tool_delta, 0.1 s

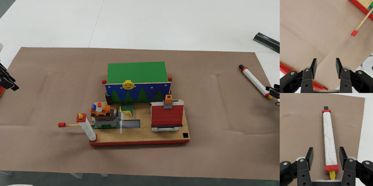R 693 751 563, -27 54 80, 96 5 29, 51. L -496 556 431, 9 99 5, 61 -1 -79, 44. Camera 827, 0 82 57, 100 0 0

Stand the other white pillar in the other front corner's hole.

R491507522502503495501 L497477506500493495499
